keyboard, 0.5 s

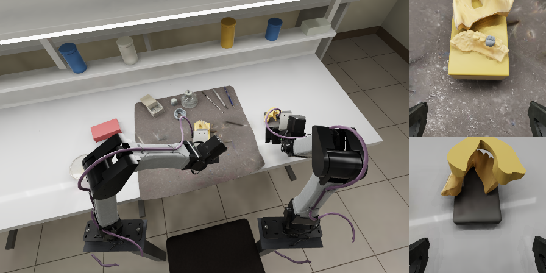R 307 824 556, -2 65 76, 100 -2 5, 89. L -30 798 439, 0 77 63, 100 -1 1, 90. Camera 861, -2 84 54, 100 2 0

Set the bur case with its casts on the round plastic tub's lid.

R> r1 L> w1
